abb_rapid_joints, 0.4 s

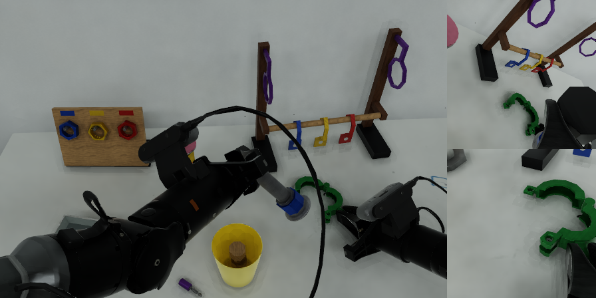R joints 6 124 -33 -31 -59 1, 387 -165 20, 74 50 -45, 56 -83 0, 10. L joints -42 92 -45 -22 -25 -30, 357 16 197, 79 -52 -34, -19 -72 66, 33. Camera 10 33 579, 70 2 -71, -1 -100 -4
T_ROB_R: MoveAbsJ [6.2,123.7,-32.7,-30.8,-59.0,1.3], vmax, fine, tool0;
T_ROB_R: g_MoveTo 9.6;
T_ROB_L: MoveAbsJ [-42.5,92.2,-45.0,-21.6,-24.8,-30.0], vmax, fine, tool0;
T_ROB_L: g_MoveTo 33.3;

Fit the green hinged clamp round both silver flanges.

T_ROB_R: MoveAbsJ [11.8,121.7,-45.6,-40.6,-53.5,13.7], vmax, fine, tool0;
T_ROB_R: g_MoveTo 0.0;
T_ROB_L: MoveAbsJ [-32.1,78.0,-60.4,-32.4,9.8,-0.5], vmax, fine, tool0;
T_ROB_L: g_MoveTo 0.0;
